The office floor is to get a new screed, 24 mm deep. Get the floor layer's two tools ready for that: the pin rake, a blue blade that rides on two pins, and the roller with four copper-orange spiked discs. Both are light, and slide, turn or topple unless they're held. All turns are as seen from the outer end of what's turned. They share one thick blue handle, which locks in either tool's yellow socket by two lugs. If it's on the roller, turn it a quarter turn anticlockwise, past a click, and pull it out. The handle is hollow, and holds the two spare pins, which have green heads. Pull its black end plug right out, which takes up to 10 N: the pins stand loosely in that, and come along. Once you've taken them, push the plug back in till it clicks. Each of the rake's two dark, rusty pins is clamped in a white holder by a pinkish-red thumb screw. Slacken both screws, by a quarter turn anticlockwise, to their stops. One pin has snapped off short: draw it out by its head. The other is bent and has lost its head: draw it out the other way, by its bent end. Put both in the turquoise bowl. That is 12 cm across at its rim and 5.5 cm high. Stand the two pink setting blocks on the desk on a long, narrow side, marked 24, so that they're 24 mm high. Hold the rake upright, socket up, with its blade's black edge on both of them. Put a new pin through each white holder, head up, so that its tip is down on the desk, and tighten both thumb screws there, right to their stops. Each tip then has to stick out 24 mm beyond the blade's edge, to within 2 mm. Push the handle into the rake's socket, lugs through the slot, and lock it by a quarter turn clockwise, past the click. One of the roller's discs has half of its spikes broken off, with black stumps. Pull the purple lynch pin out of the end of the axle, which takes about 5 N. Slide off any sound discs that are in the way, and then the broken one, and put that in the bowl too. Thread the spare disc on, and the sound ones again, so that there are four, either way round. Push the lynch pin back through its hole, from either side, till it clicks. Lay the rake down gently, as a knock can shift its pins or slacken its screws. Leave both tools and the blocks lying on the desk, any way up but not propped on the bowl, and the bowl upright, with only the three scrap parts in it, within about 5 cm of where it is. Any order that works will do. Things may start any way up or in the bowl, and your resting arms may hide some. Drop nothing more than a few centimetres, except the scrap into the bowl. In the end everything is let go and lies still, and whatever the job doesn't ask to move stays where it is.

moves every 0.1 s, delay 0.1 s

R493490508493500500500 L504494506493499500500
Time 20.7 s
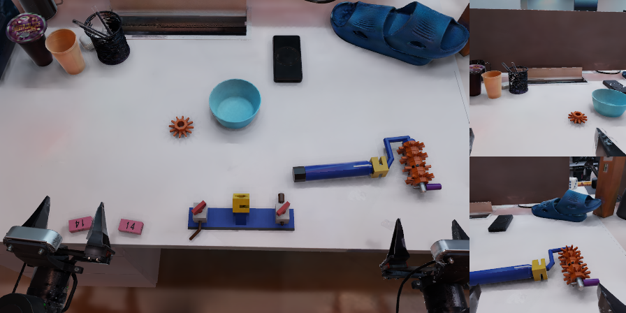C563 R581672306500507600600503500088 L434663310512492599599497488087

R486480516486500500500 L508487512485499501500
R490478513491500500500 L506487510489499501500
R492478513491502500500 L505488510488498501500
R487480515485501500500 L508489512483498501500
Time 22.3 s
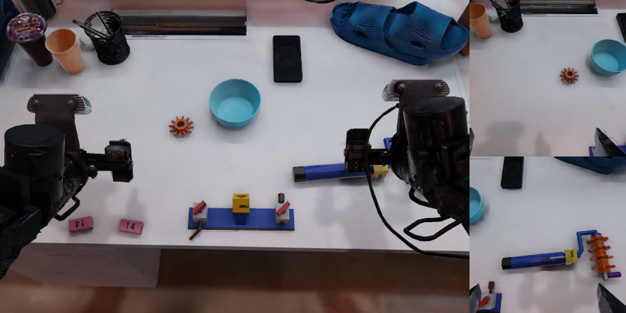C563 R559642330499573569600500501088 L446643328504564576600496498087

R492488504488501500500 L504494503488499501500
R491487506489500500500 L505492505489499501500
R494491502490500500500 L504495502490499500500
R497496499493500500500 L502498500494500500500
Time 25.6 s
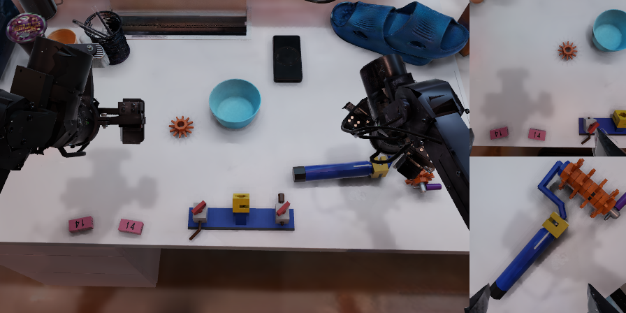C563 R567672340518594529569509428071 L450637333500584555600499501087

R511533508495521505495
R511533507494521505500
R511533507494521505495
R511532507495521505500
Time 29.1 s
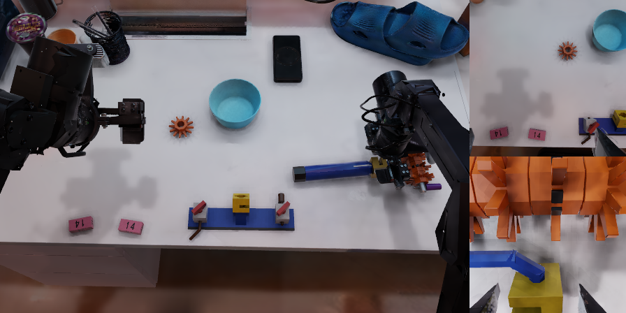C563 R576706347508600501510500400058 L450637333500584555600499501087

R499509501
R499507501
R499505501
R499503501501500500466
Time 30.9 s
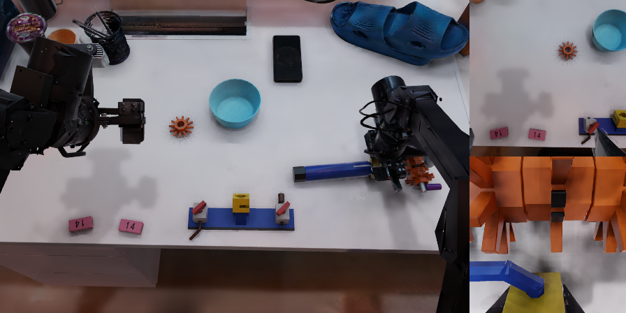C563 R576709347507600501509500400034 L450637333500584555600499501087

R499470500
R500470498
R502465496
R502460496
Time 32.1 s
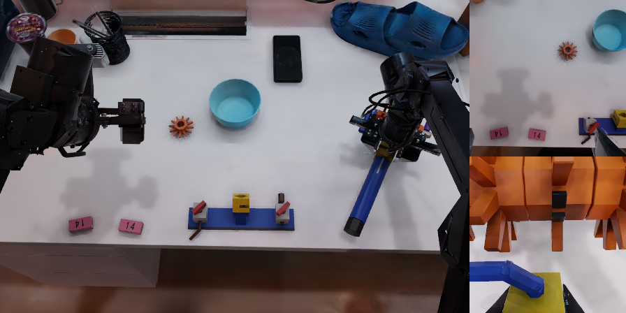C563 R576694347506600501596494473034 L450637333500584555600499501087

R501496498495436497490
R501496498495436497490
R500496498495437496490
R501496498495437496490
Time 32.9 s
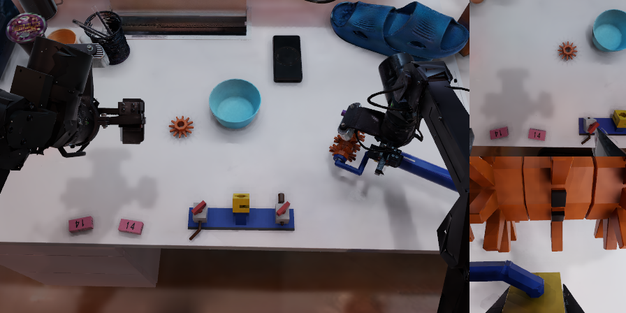C563 R576695348507600501537496593034 L450637333500584555600499501087

R492494500504456499490
R485494502513477502490
R479491507519490505490
R477489512522493507490
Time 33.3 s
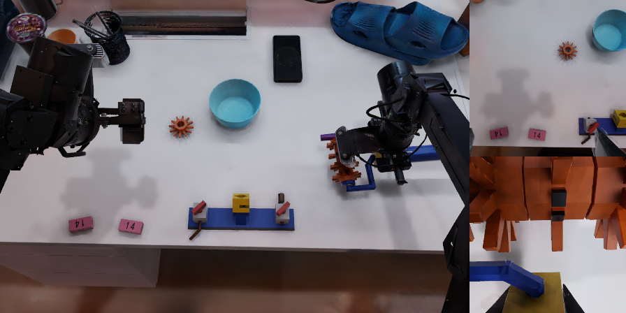C563 R572695347503599513489487599034 L450637333500584555600499501087

R477489513522494507490 L513505502502508499494
R478489512521494507490 L525512505503515499494
R477488513522494507490 L534515507504520498490
R477488514523494508490 L535515509505521498493
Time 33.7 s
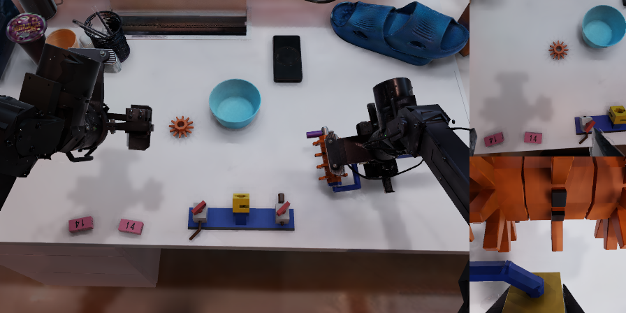C563 R565695349494593536484464592034 L457641334509583555599498488079

R476487515523494508490 L534513508505521498489
R476485516524494508490 L534513508505521498492
R475484516524495508490 L535514508505521498489
R475483516524495508490 L536515508505521498493
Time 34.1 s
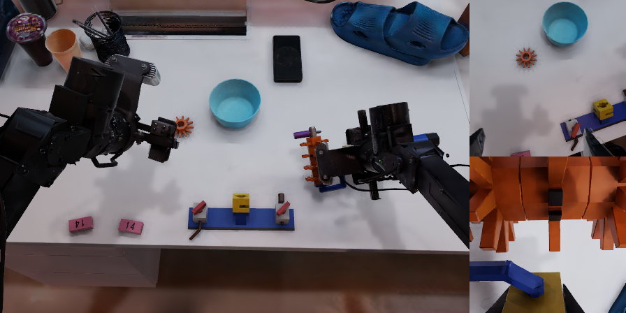C563 R558695351483581556482442580034 L469647336525580555593496463067

R475482517525494509490 L536515508505521498490
R475480517525494509490 L535516507505521498493
R475478517525494509490 L535515507505521498489
R474477516526494510490 L536515507505522498492
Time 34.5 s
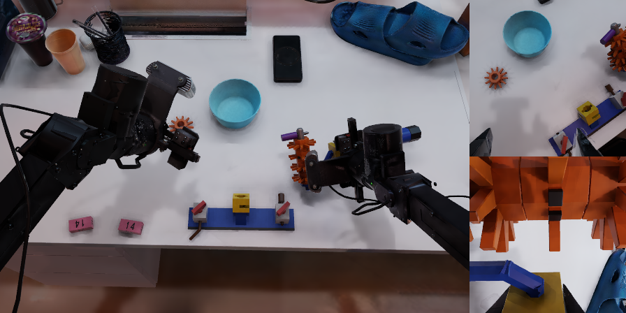C563 R551695354473565571483424562034 L481653338540577550581496441055

R474478516526494510490 L536515506505522498489
R475480514525495510490 L536516505505522498493
R475478514525495510490 L536516505505522498489
R476476514525495510490 L535515505504521498492
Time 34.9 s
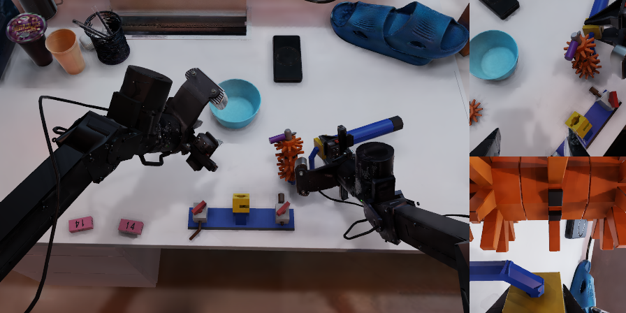C563 R543694356463543582487410541034 L493659340554574542563498422042

R482476511519496507490 L524509503503514498495
R486477509517497506490 L519507504503508498500
R487479508516497506490 L516507506503505498500
R487482507515497506490 L516510507501504498500
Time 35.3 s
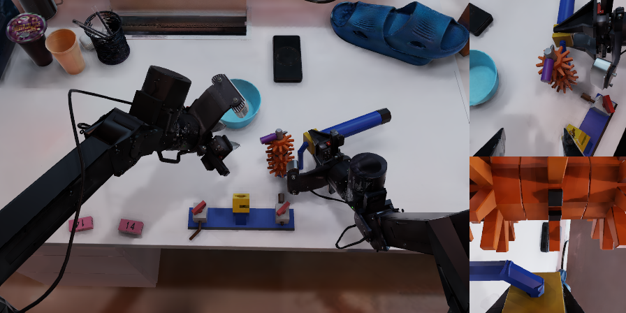C563 R539693359458529586490404527034 L499663341559572537554499416038

R488482505513497505490 L514509505501504499500
R490480505512498505490 L512506504501503499500
R490481505513498505490 L509502502501502498500
R489482505513497505490 L505499501
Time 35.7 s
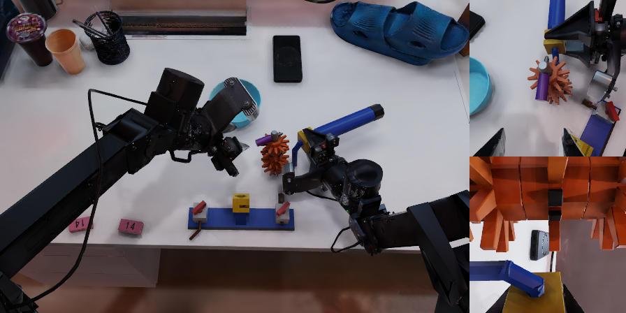C563 R535692360455518587493402517034 L503667343560572535551500414038

R488481505513497506490 L504498501
R488479506514497506490 L503500500
R488481505514497506490 L503500499
R491484503510498504490 L503499499
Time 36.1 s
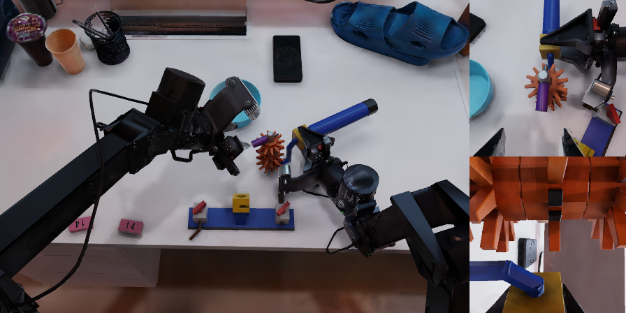C563 R532690361451506587497400505034 L504667343560571535551500414038

R495487502506499503490 L502500499
R497490502504500502490
R497490502504500502490
R497489502504500502490
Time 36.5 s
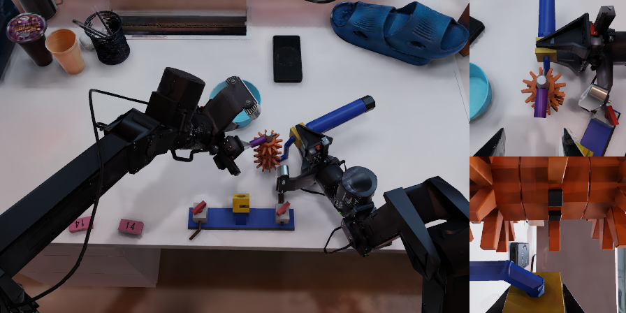C563 R532690361451504587497400503034 L504666343561571535550499414038

R497490502503500502490
R498491501503500502490
R500492501503500502490
R500493501
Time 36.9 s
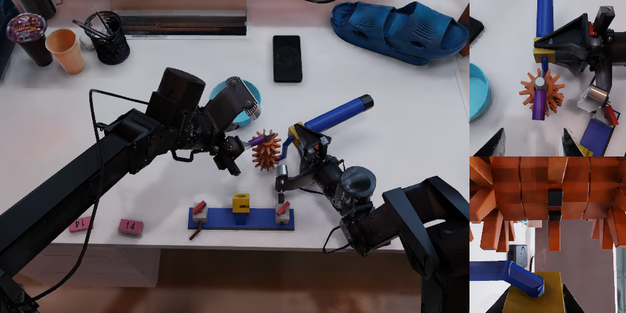C563 R531688361450502587498400501034 L504667343561571535550499414038

R500496501
hold
hold
hold
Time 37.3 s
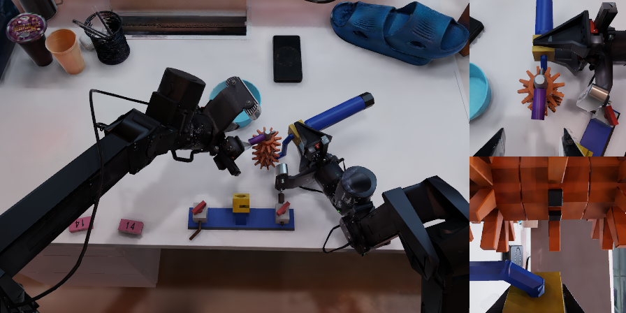C563 R531688361450500587499400500034 L504667343561571535550499413038

L506511503500501501500
L512522506
L514524507
L511517508
L507507508
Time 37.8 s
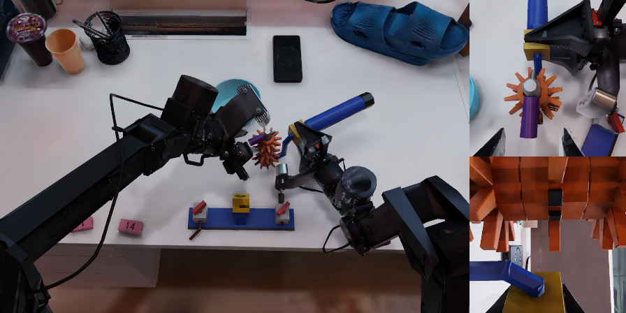C563 R531688361450500587499400500034 L508674344561572533548498412038

L504504507
L502500505501499500468
L500498504501500500468
L499497503502500500480
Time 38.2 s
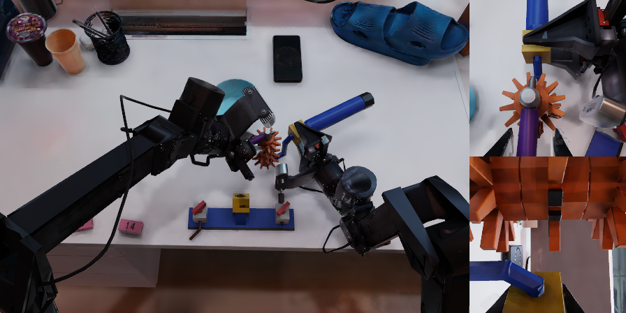C563 R531688361450500587499400500034 L510677345561572533548499412013

L499497502501499500494
L499497502501499500494
L499498502501499500494
L493497499
L487496495
L480497489
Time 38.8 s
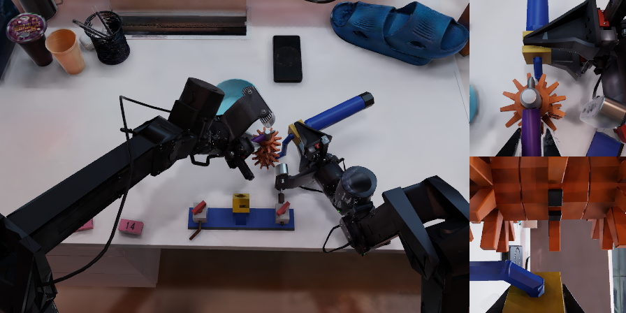C563 R530687361449500586499400499034 L509676344562571533548499412013

R503501502 L475498487
R509502505499505499490 L471499487
R511503505498506499490 L470500486
R499502499 L476511496
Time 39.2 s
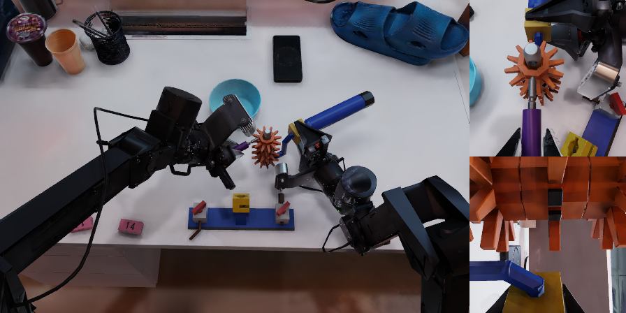C563 R534688363455501589499400500034 L499676340561571535550500413013

R488499494500494500490 L480523505
R490497495501495500490 L486525509
R497497498 L488527513
R500497500 L491529516
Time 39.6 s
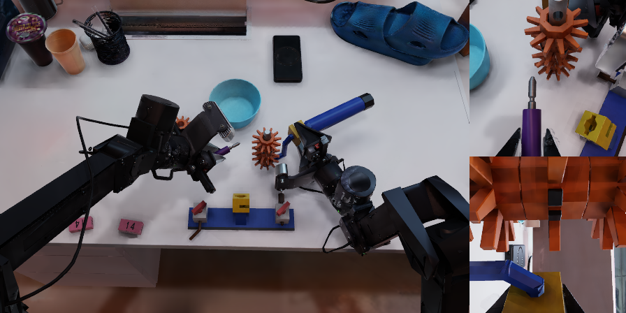C563 R531688361451502587499400501034 L492684343561571535550500413013

R500498500 L491533517500502500490
L494522510
L493521511
L493523513
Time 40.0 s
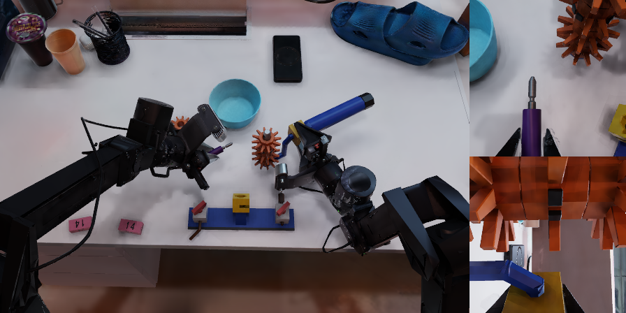C563 R531688361451501587499400501034 L489693348560572534550500413013

L492528513
L492523512500501500490
L497511506
L500509503
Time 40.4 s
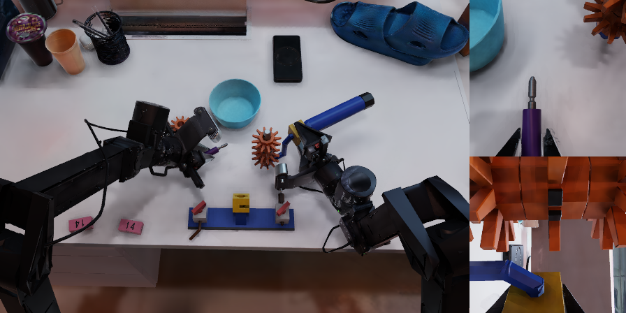C563 R531688361451501587499400500034 L485703353560573534550500413013

L502510501
L501513500
L500513499
L501510499
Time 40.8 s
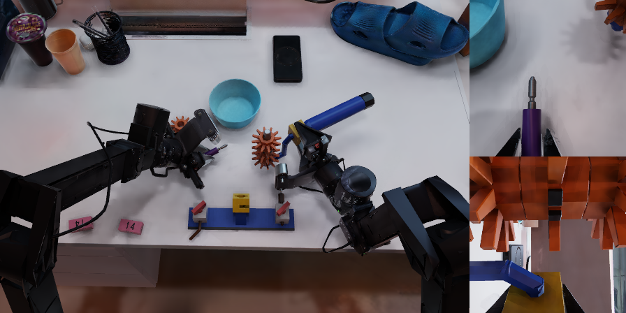C563 R531688361451501587499400500034 L486706354560572534549500413013

L501509499
L501506498
L501507498
L501508497
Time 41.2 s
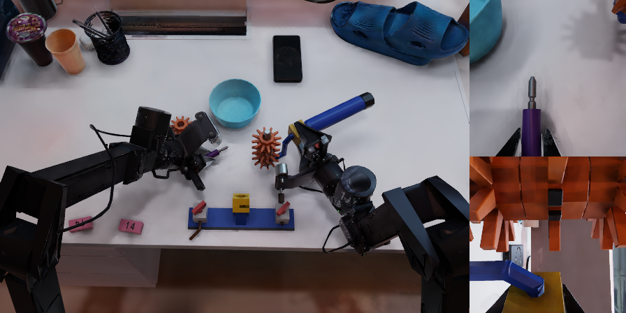C563 R531688361451501587499400500034 L486708354560572535549501413013

L500508497
L500506497
L501503498
L501502498
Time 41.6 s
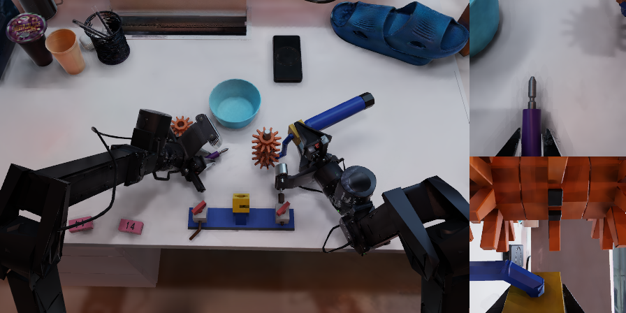C563 R531688361451501587499400500034 L486710354560572534549501413013

L501502497
L501502497
L501502498
L500501498
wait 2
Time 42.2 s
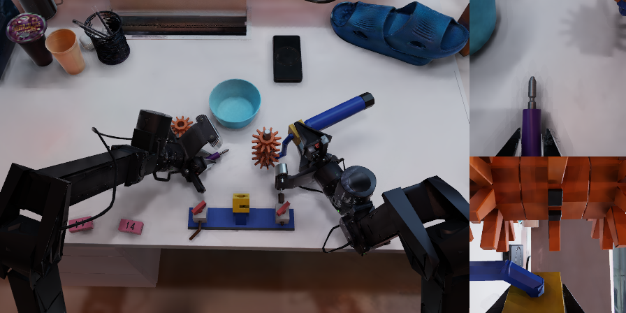C563 R531688361451501587499400500034 L486711354561572534548500412013

hold
hold
L500501499500500500517
L500500500500500501517
L499500500500499501514
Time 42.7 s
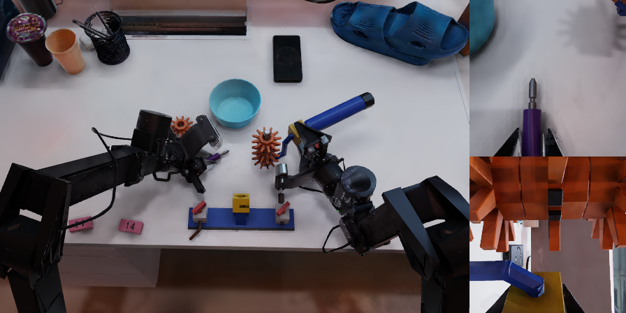C563 R531688361451501587499400500034 L487711353562571533548499412026

L498501501
L498501501
L498501501
hold
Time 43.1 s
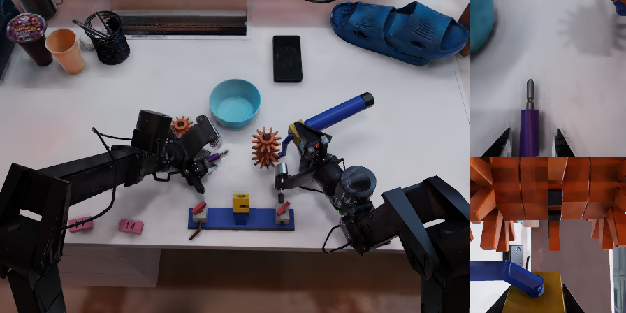C563 R531688361451501587499400500034 L486711353561572534548500412028

L499485500
L500471499
L508458497
L515454496
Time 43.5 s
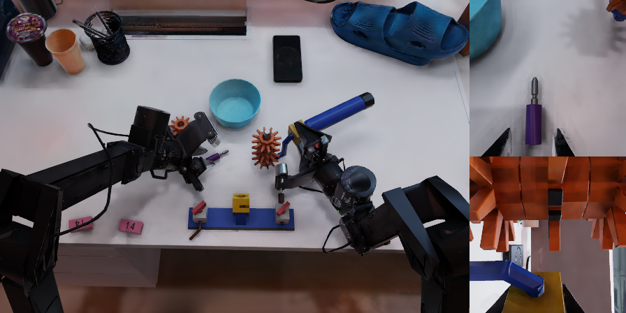C563 R531688361451501587499400500034 L485705353559573534550500413029

L524455489500501498510
L529454485499501498510
L531452485499500498513
L531452485499499498508
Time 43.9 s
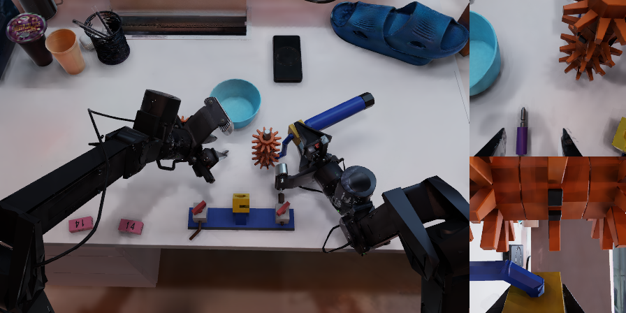C563 R531688361451501587499400500034 L494688350560572534549501413039

L529453485499499498511
L529453485499499498508
L522471492500500498506
L515490498
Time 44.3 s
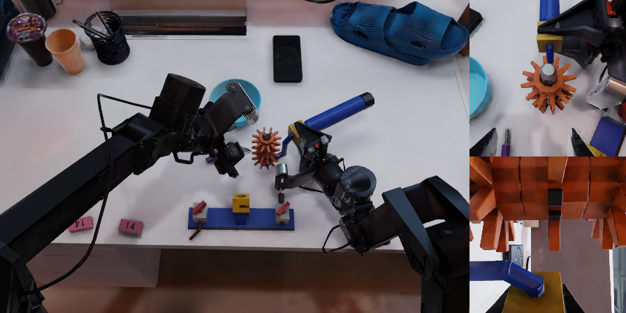C563 R531688361451501587499400500034 L504672345561572535549500413051

L510502502
L510502504
L510500504
L512499503
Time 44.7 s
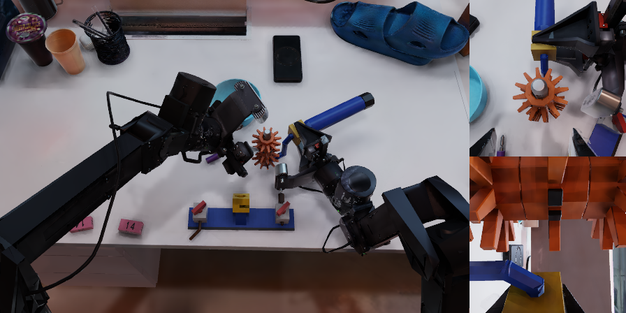C563 R531688361451501587499400500034 L507672345560572534550500413052

L512499504
L509497503
L506496502
L505496502
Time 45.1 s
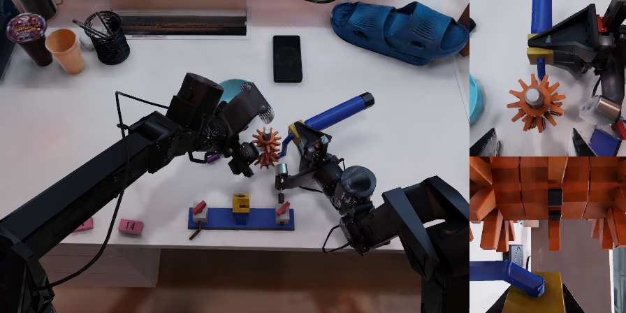C563 R531688361451501587499400500034 L509673345560572534550500413052

L505496502
L505496502
L505496502
L504497501
L503498500
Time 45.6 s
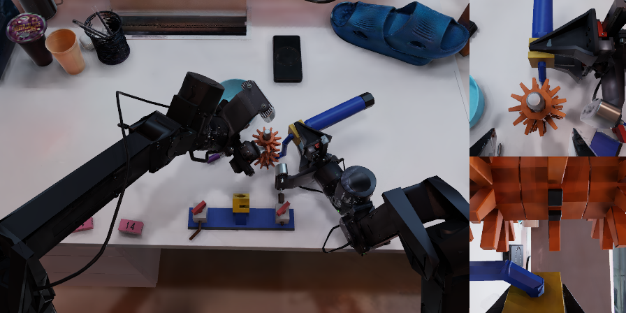C563 R531688361451501587499400500034 L510673346560572535550500413052

hold
hold
hold
hold
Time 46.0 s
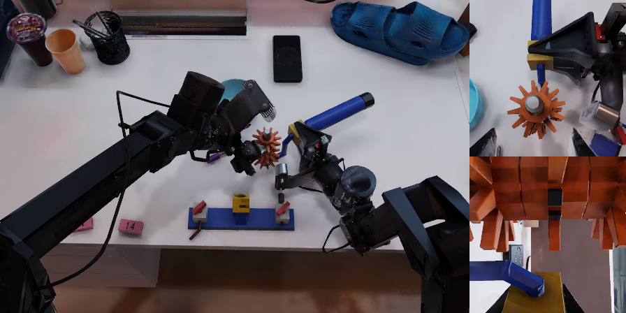C563 R531688361451501587499400500034 L510672346561571535550500413052

hold
L507506505500500500492
L515512510499500500492
L516515510499499500494
L512514508
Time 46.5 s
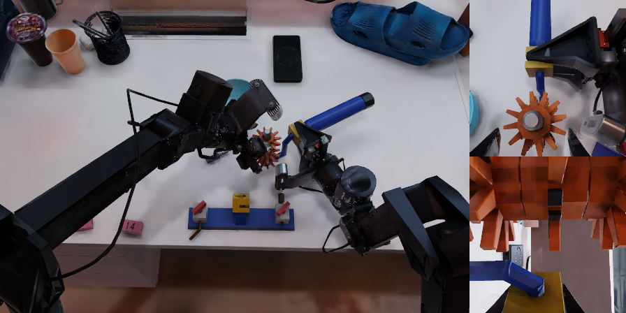C563 R531688361451501587499400500034 L515676348562571533549498413045

L505510506
L500510504
L498508502
L497506501
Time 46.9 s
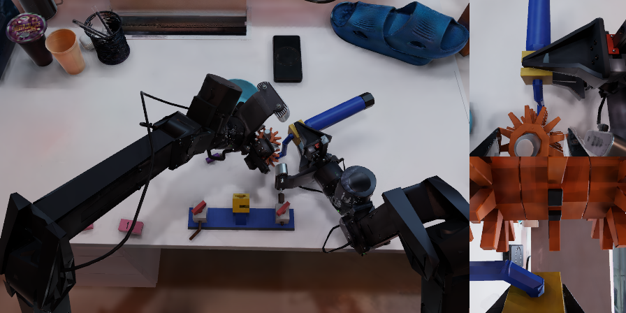C563 R531688361451501587499400500034 L517678349562570534549499413045

L497505501500499502473
L497505500500499502473
L496505500500499502483
L497505499500500502489
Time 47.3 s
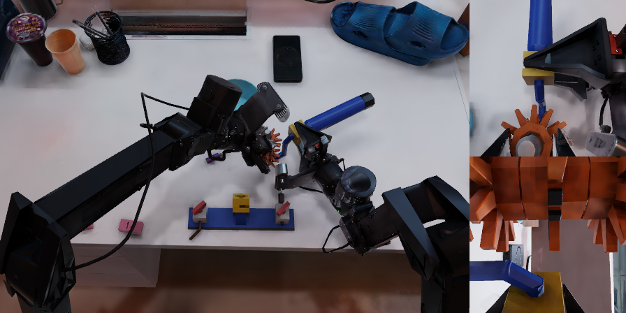C563 R531688361451501587498400501034 L517679350562570535550499413029

L497503499500500502489
R500498500 L497503499499499501489
R500498500 L497484499
R500498500 L497465500
R501498501 L498451500
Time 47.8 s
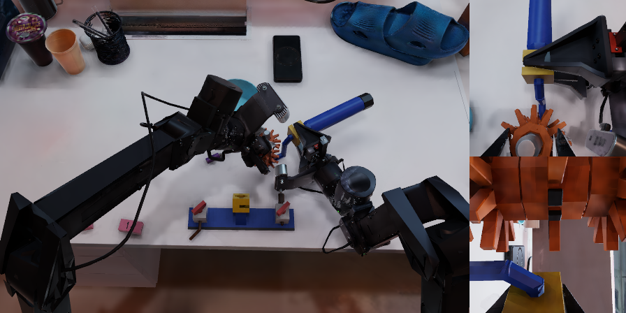C563 R530688361450501587499400500034 L516678349561572534550499413029

R502502501 L499446501
R502503501 L485462498
R501503500 L470479494501501500490
R500502500 L470489494
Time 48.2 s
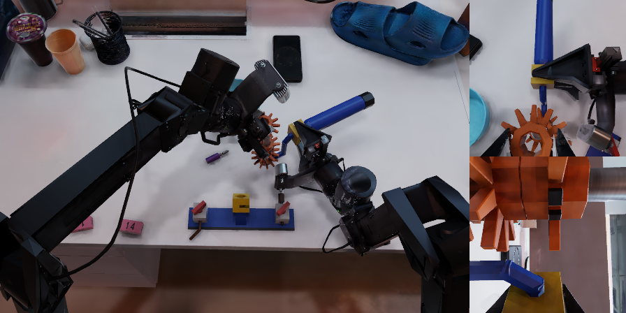C563 R531687361451500587499400500034 L513664349560573535551499414029

L472496494
L472500492501502498490
L470502492502503497490
L482496497503502497490
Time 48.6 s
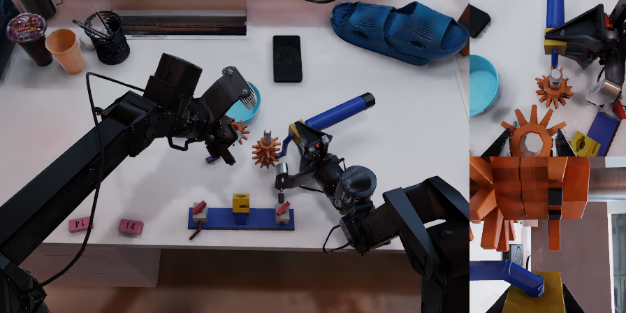C563 R531688362451501587499400500034 L499666346557575533551499414029

L485500498503503497490
L482506496503503497490
L474512494503502497490
L476516497503502497490
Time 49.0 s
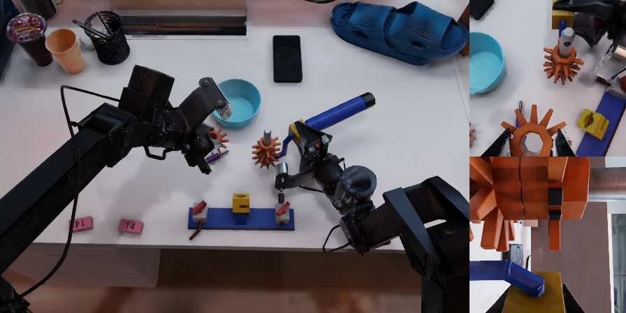C563 R531688362451501587499400500034 L489671344557575533551499414029

L482518498504503497490
L485521499503503497490
L493509500503503496490
L495509501504503496490
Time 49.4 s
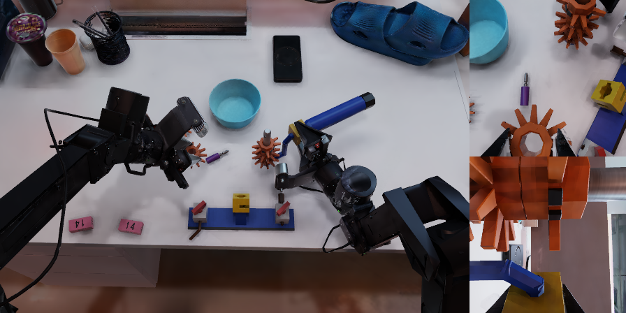C563 R531688361451501587499400500034 L479682342556576533551499414029

L494517501504502496490
L490526499503502497490
L496514502503502497490
L497514503503502497490
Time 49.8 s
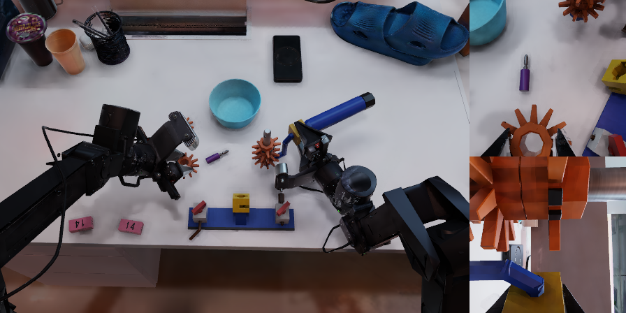C563 R531688361451501587499400500034 L475692341556576534552500414029

L496517502503502496490
L495522500502503497490
L496517502503502497490
L501506503503502497490
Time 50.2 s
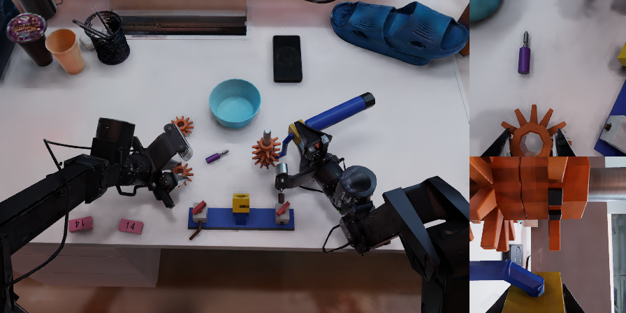C563 R531688361451501587499400500034 L471701340556575534551500414029

L504504503503502496490
L505505503503502496490
L505507502502502497490
L504504503502502497490
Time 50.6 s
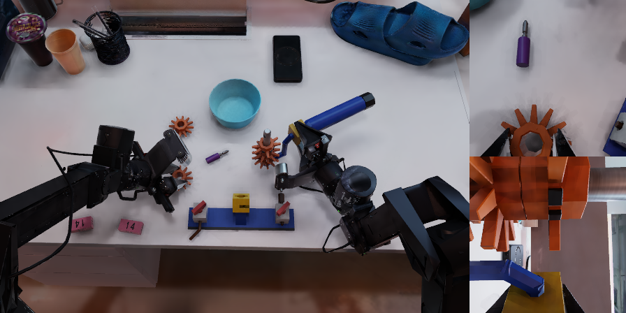C563 R531688361451501587499400500034 L471704340557575534551501414029

L504502503502502497490
L504502503502502497490
L505502502502502497490
L505502502502502497490
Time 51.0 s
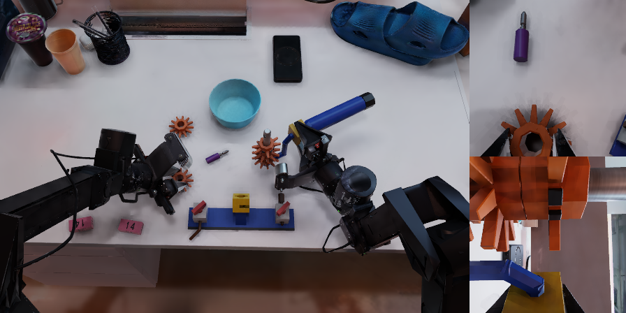C563 R531688361451501587499400500034 L471707341557575534551501414029

L504501502501502497490
L503501501
L502501500
hold
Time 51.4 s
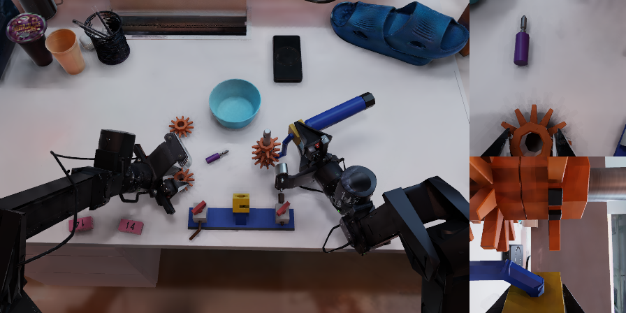C563 R531688361451501587499400500034 L472707341559573535550501414029

hold
L501500501500500499519
L501500501500500500519
L501500500500500500514
